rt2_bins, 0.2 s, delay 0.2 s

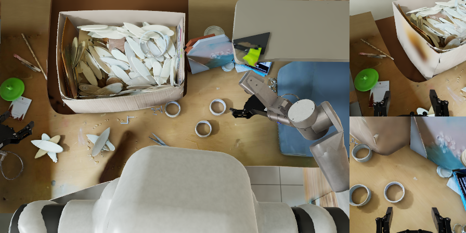R 346 -194 78, 41 46 -79, 79 -62 5, 70. L 261 450 140, 77 -30 -57, -36 -93 -1, 70. Camera 52 6 1021, 25 0 -97, 1 -100 0

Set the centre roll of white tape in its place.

0 127 140 121 123 136 134 0 128 128 128 128 128 128 0
